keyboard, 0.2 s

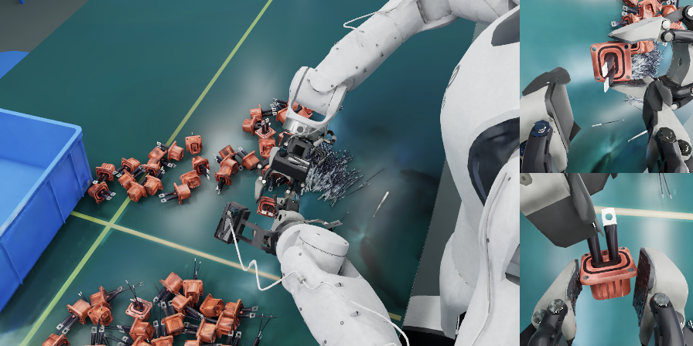R 17 890 773, -40 67 -62, -91 -22 34, 43. L 23 865 723, -25 52 82, 35 -74 57, 54. Camera 1001, 0 72 70, 100 0 0

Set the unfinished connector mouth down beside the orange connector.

R> a1 r1 s1 k4 e2 x19 L> d1 w6 i2 q1 l3
